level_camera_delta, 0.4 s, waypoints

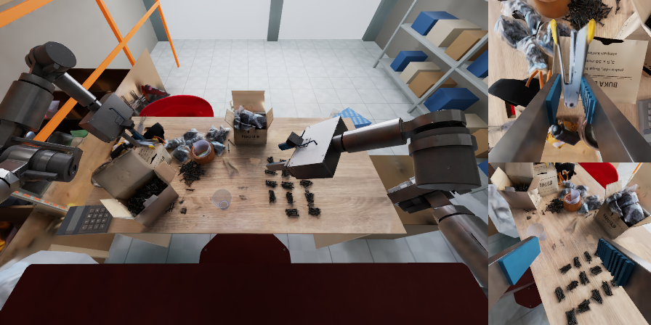R 95 390 270, -58 74 33, 50 0 87, 73. L -411 497 418, 31 95 -4, -9 -1 -100, 22. Base. Head 0 57. Camera 634, 0 84 54, 100 0 0

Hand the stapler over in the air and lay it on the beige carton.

R500500500500500500501 L505516497499500500515 B500500500 E500500
